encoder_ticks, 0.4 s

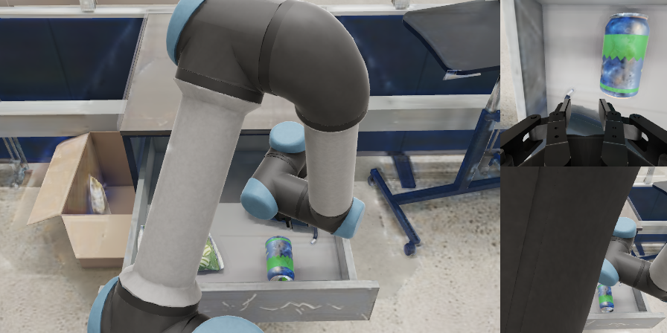R joints -211 -52 126 -172 -95 146, 490 -160 -98, 8 -15 -99, -4 99 -15, 35. Camera -283 -12 829, 72 -3 -69, -4 -100 0
-351,1456,3483,88,967,3714,35

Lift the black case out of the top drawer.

-341,1524,3420,18,923,3686,35
